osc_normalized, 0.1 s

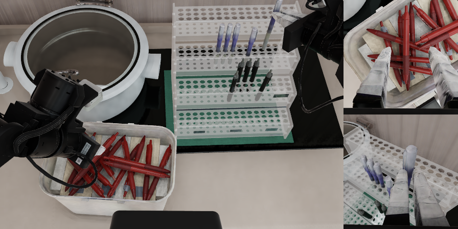R 558 -223 321, 80 55 -25, 57 -82 -1, 9. L 318 141 223, 41 -29 -86, -58 -81 -1, 47. Camera -1 -4 854, 52 -1 -86, 0 -100 2

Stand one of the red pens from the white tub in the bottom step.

[-0.015, -0.006, -0.007, -0.003, -0.003, -0.002, 1.00, -0.004, 0.011, -0.045, 0.030, 0.105, -0.001, 0.55]
